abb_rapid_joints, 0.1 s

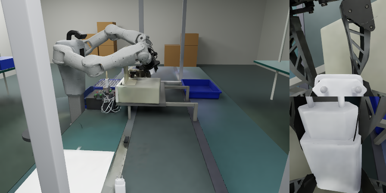R joints -13 -59 35 -57 16 10 75, 603 -72 319, 24 71 -66, 95 -2 32, 42. L joints 150 77 -131 -60 -79 -14 -46, 589 -55 348, 23 -69 -69, -86 19 -48, 38. Camera 645 -1523 624, -7 94 -32, 100 7 -1
T_ROB_R: MoveAbsJ [-12.8,-58.7,34.6,-57.0,15.5,10.4,75.5], vmax, fine, tool0;
T_ROB_R: g_MoveTo 42.0;
T_ROB_L: MoveAbsJ [149.5,76.7,-130.5,-59.6,-79.5,-13.5,-46.3], vmax, fine, tool0;
T_ROB_L: g_MoveTo 38.2;

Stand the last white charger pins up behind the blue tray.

T_ROB_R: g_MoveTo 59.8;
T_ROB_L: MoveAbsJ [149.5,76.7,-130.5,-59.7,-79.5,-13.5,-46.2], vmax, fine, tool0;
T_ROB_L: g_MoveTo 0.0;
